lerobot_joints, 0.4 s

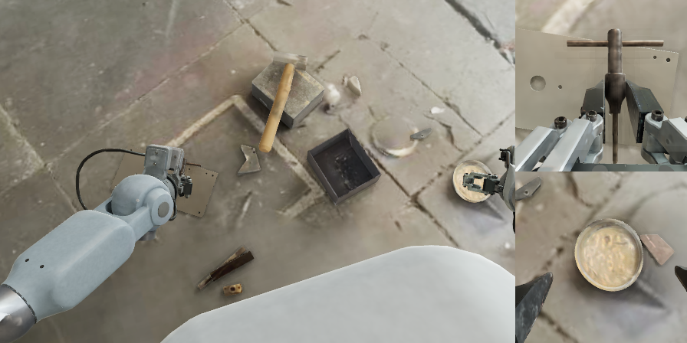R joints -103 50 45 95 63 -36 17, 243 -536 96, 37 -18 -91, -43 -90 0, 101. L joints 26 -57 53 -79 -77 29 -28, 461 80 52, 37 -19 -91, -45 -89 1, 17. Camera 94 21 1195, 28 -9 -96, -31 -95 0
{"right_j1.pos": -103.3, "right_j2.pos": 50.2, "right_j3.pos": 45.3, "right_j4.pos": 95.5, "right_j5.pos": 63.3, "right_j6.pos": -35.7, "right_j7.pos": 17.1, "right_grip.pos": 100, "left_j1.pos": 25.6, "left_j2.pos": -56.8, "left_j3.pos": 53.5, "left_j4.pos": -79.0, "left_j5.pos": -77.3, "left_j6.pos": 29.4, "left_j7.pos": -28.0, "left_grip.pos": 17}

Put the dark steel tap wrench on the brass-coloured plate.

{"right_j1.pos": -103.3, "right_j2.pos": 50.2, "right_j3.pos": 45.3, "right_j4.pos": 95.5, "right_j5.pos": 63.3, "right_j6.pos": -35.7, "right_j7.pos": 17.1, "right_grip.pos": 100, "left_j1.pos": 18.5, "left_j2.pos": -54.1, "left_j3.pos": 60.5, "left_j4.pos": -72.0, "left_j5.pos": -72.5, "left_j6.pos": 28.2, "left_j7.pos": -13.0, "left_grip.pos": 0}
